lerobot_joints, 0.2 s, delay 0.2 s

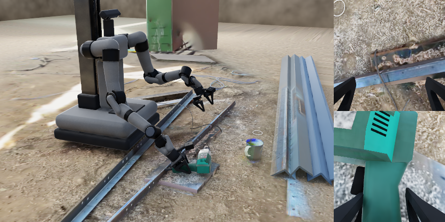R joints -7 11 15 -66 -17 18 -38, 561 -327 47, 67 21 -72, 33 -94 3, 46. L joints -7 18 -16 -116 -23 83 -29, 525 192 197, 49 3 -87, -37 -90 -24, 88. Camera 950 -1722 877, -32 88 -34, 94 34 0
{"right_j1.pos": -7.0, "right_j2.pos": 11.3, "right_j3.pos": 14.6, "right_j4.pos": -65.6, "right_j5.pos": -17.1, "right_j6.pos": 18.0, "right_j7.pos": -37.9, "right_grip.pos": 51, "left_j1.pos": -6.6, "left_j2.pos": 17.8, "left_j3.pos": -15.8, "left_j4.pos": -115.5, "left_j5.pos": -22.7, "left_j6.pos": 82.8, "left_j7.pos": -29.1, "left_grip.pos": 98}

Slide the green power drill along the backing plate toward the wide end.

{"right_j1.pos": -6.3, "right_j2.pos": 11.9, "right_j3.pos": 14.8, "right_j4.pos": -64.6, "right_j5.pos": -16.9, "right_j6.pos": 18.6, "right_j7.pos": -37.3, "right_grip.pos": 2, "left_j1.pos": -6.6, "left_j2.pos": 17.8, "left_j3.pos": -15.8, "left_j4.pos": -115.5, "left_j5.pos": -22.7, "left_j6.pos": 82.8, "left_j7.pos": -29.1, "left_grip.pos": 99}
